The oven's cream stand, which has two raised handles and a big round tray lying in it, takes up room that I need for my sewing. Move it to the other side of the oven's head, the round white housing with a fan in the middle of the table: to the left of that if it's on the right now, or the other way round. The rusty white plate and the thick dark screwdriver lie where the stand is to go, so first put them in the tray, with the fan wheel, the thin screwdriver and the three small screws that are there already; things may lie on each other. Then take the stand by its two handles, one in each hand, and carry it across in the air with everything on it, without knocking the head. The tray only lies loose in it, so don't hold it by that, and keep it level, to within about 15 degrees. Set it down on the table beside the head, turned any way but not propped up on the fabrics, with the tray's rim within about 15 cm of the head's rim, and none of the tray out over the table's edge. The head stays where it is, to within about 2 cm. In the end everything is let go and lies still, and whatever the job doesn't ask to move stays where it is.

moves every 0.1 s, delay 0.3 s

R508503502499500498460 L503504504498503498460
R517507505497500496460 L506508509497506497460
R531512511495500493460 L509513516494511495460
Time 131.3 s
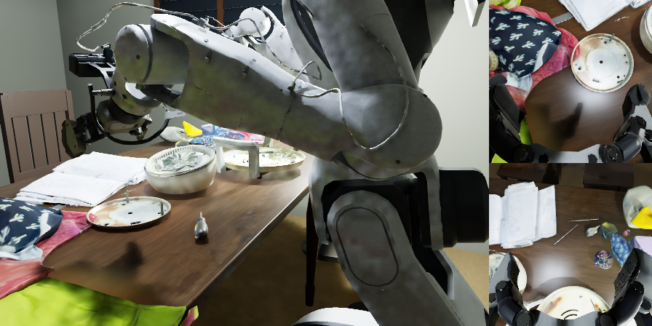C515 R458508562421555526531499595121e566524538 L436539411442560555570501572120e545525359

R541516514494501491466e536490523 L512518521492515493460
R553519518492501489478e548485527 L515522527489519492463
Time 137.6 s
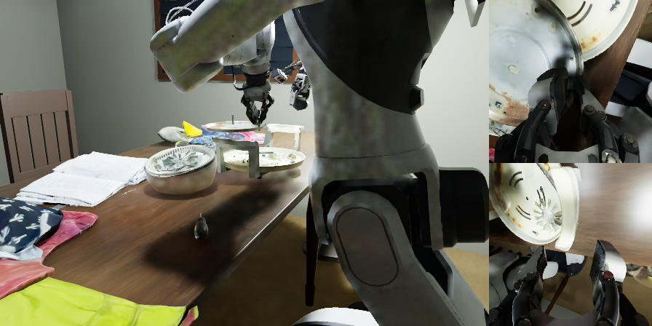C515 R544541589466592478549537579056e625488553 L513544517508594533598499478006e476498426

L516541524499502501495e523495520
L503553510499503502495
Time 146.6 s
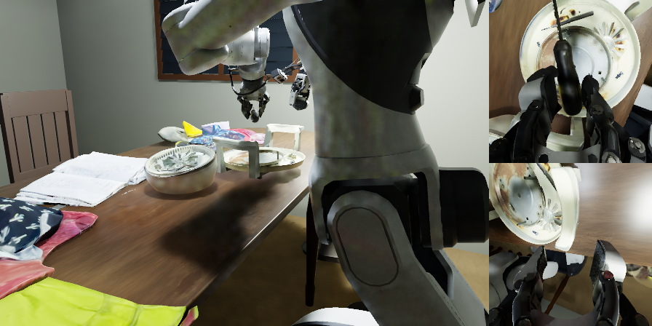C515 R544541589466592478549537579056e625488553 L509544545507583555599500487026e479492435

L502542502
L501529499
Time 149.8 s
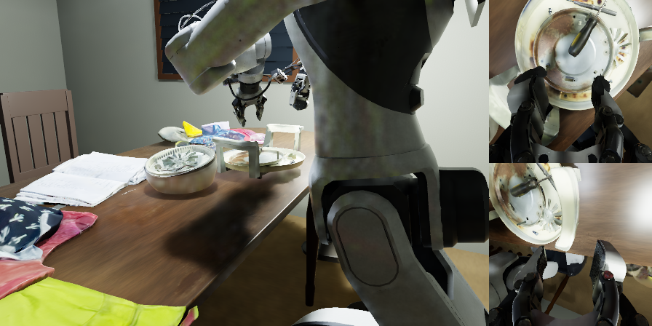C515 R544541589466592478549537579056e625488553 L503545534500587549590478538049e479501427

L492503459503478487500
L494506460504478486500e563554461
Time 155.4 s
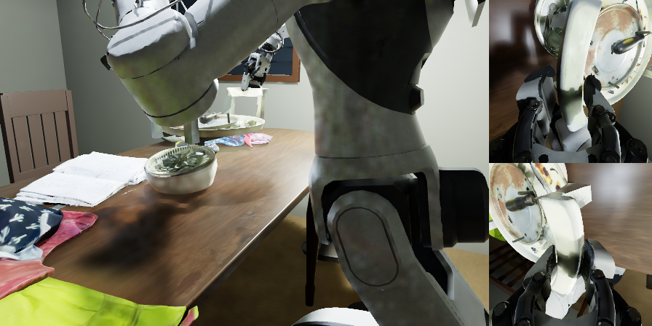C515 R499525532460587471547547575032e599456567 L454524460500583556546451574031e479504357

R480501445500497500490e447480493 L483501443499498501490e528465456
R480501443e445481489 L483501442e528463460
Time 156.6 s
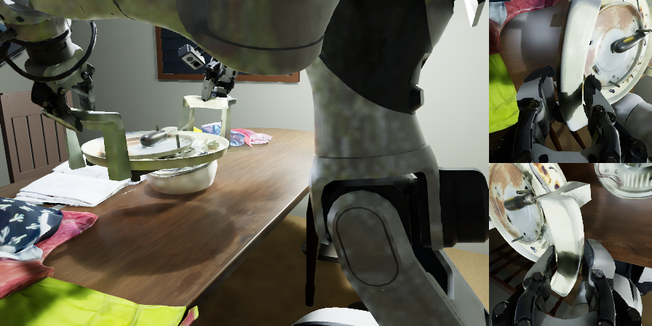C515 R477528461462587470545546577032e537441544 L434527388497583555545451575031e508488326

R506553497 L508554496
R508548502 L509548502e501495498
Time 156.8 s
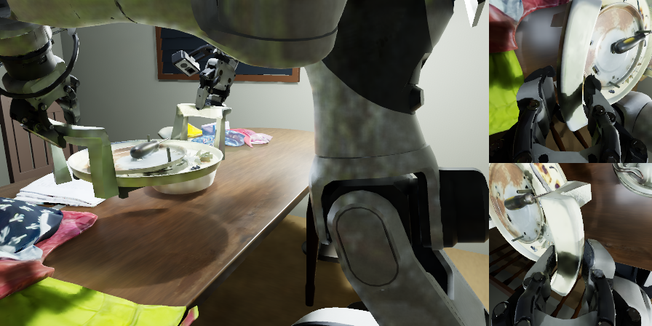C515 R476535455461587470544546577032e531444539 L432534382496583556545452575031e510487325

R506540503 L508540503e497491497
R504528502 L506528502
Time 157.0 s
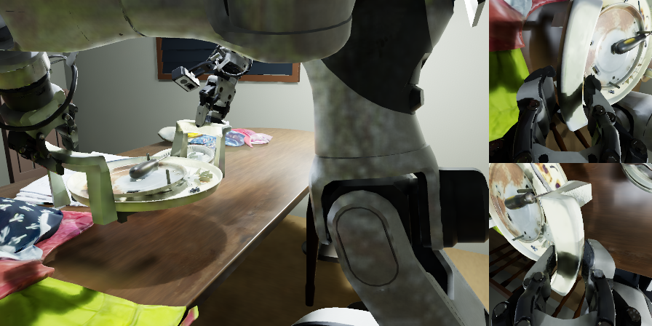C515 R477543454461587470544547577032e528448537 L433541381496583555545452575031e511487325

R503520501e493501490 L505520501
R499509500e495495490 L501509501
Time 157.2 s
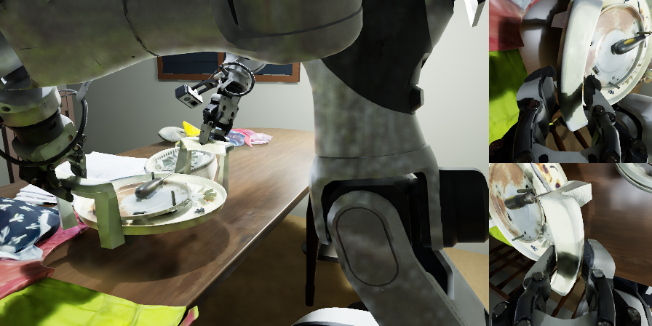C515 R479554455461587470544546577032e525454536 L435553382496583556544452576031e511486325

R497502501
R497499500 L498498501
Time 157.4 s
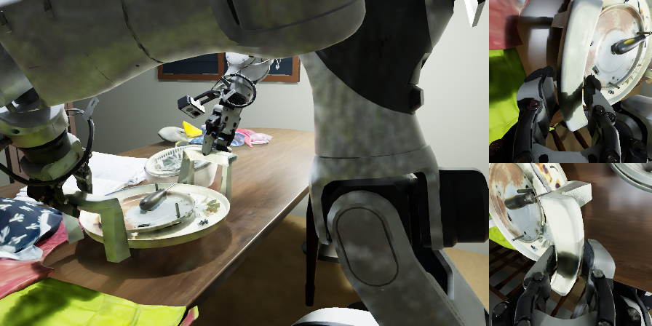C515 R480557455462587469544546577032e525455536 L436556382497583555544451576031e511486324

R497499500 L499498500
R497499500
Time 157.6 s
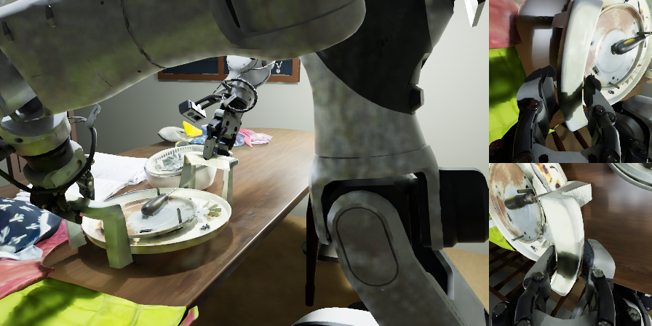C515 R480559455462587469544546577032e524455534 L436558382497583555543451576031e511486325

R497499500
R498499500
hold
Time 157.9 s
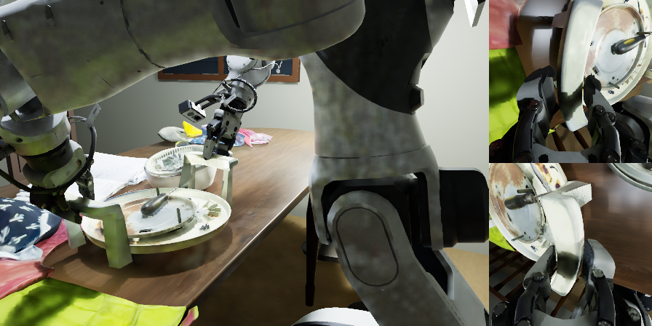C515 R480559455462587469544546577032e524455534 L436558382497583555544451576030e511486325

R499502500 L500503501
R499504500 L501505501
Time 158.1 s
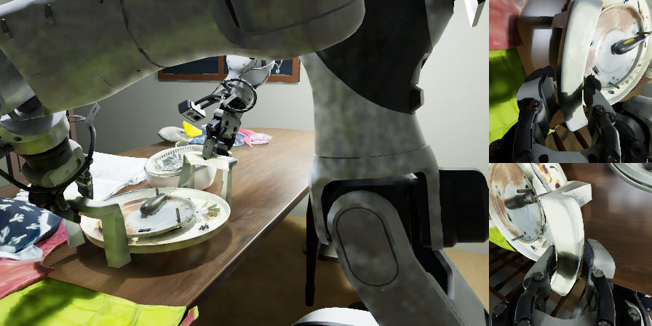C515 R480559455462587469544546577032e524454534 L436558382497583555544452576030e511486325

R499504500 L501505500
R499504500e496494492 L500505500
R499505500e496492490 L500506500
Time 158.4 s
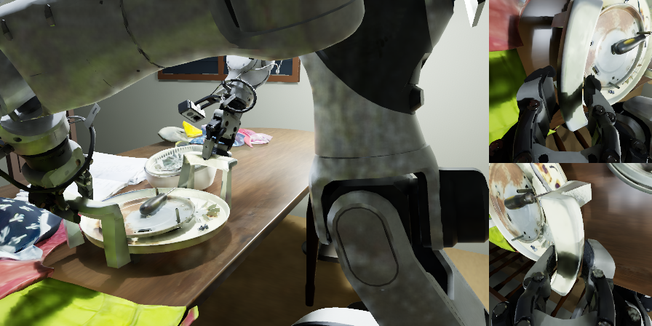C515 R480560455462587470544546577032e524455534 L436558382497583555544452576030e511486325

R498503500 L500505500
R500504499 L501505500
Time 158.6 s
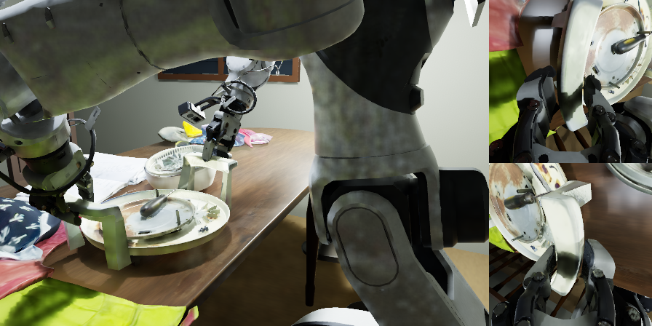C515 R480561455462587469544546577032e523455533 L436559382497583555544452576030e511486325

R501505499 L502507499
R500500500 L500500500
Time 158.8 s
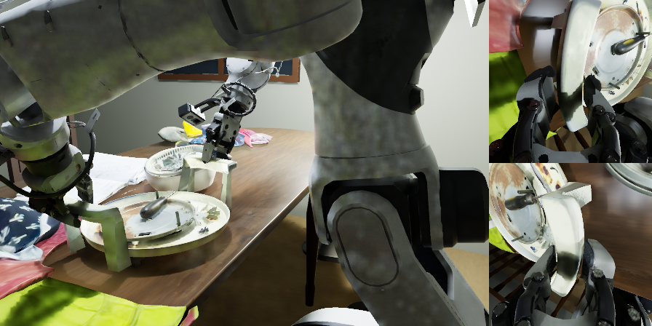C515 R479561456461587470544546577032e523453531 L435560382496583555544452576031e510486325

R500500500 L500500500500500500490
hold
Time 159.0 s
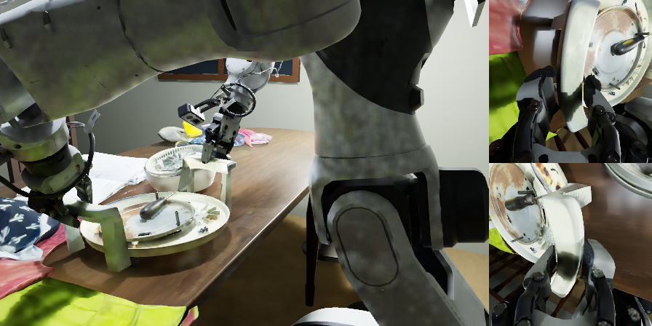C515 R479561455461587470544546577032e522453531 L435560382496583556545452575031e510486325

hold
hold
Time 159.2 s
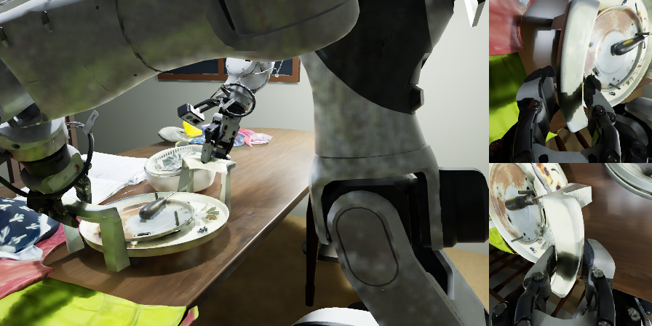C515 R479561455461587470544547577032e522453531 L435560382496583555545452575031e510486325

R501501500500500500524 L501501500500500500525
R501501500500500500524 L501501500500500500525
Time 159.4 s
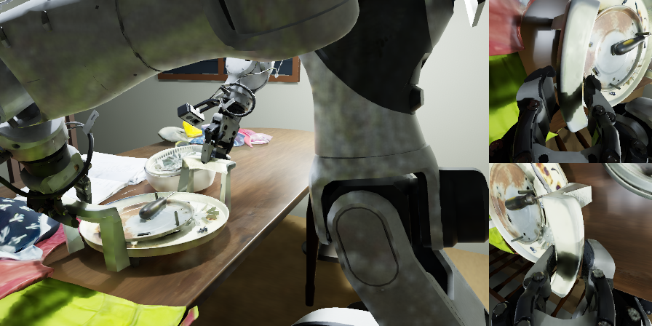C515 R479561455461587469544547577032e522453531 L435560382496583555545452575031e510486325

R501501500500500500520 L500501500500500500521
R501500500500500500505e498494494 L500501499500499500505
R503494502e501488496 L500495496
